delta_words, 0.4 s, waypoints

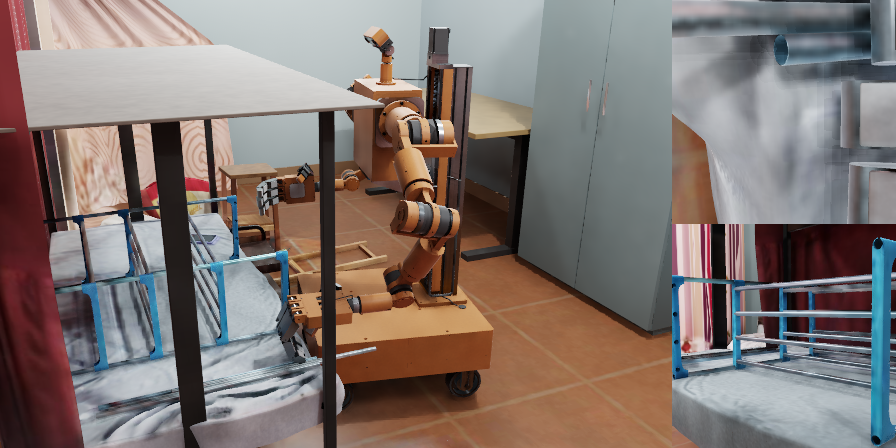R -179 748 2460, 22 -12 -97, 56 -80 23, 114, tips -130 -31 146, -225 -161 109, -204 -194 105, -174 -219 94. L -88 930 1604, 3 97 25, -49 23 -84, 36, tips -134 61 127, -131 103 125, -106 129 125, -86 156 107. Base. Camera 964, 0 34 94, 100 0 0

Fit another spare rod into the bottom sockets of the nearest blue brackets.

R close 1t499499500i501500500m500500500r500500500 L right 6 away 3 tipaway 0 close 1t500500500i500500500m500500500r500500501 B500500500
